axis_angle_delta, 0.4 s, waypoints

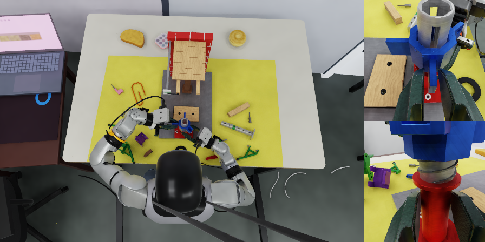R 256 -21 69, 49 87 1, 87 -49 1, 28. L 258 15 126, -3 -87 -50, -100 3 1, 14. Camera -5 0 1024, 30 -1 -96, 0 -100 1

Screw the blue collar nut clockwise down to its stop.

right rotation: -0.12 -0.18 0.98 0.1; gripper: 0.0
left position: -0.4 5.3 3.2; rotation: -0.67 -0.74 -0.03 2.7; gripper: 1.3
